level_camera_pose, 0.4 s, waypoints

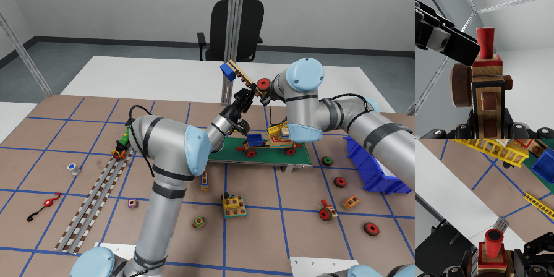R 241 471 656, 4 69 73, -74 51 -43, 48. L 189 492 714, 65 -51 56, 35 86 38, 32. Camera 897, 1 74 67, 100 -1 0
R560618414504569573426551457048 L547623428565449556535586538032

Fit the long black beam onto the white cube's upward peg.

R560612408504569573426551457072 L547623428565449556535586538000
